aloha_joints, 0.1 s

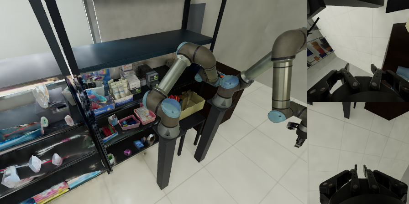R joints -97 -63 126 -161 -75 -17, -523 -416 -46, -15 -26 -95, 21 -95 22, 24. L joints 14 -35 81 -169 -132 3, 152 -520 15, -55 -55 -63, 82 -19 -54, 77. Camera -482 711 785, 65 -42 -64, -54 -84 1
[0.247, -0.612, 1.418, -2.954, -2.305, 0.048, 0.88, -1.700, -1.092, 2.195, -2.811, -1.304, -0.291, 0.28]

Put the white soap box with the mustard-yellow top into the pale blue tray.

[0.366, -0.662, 1.478, -3.045, -2.205, 0.091, 0.87, -1.700, -1.092, 2.195, -2.811, -1.304, -0.291, 0.27]
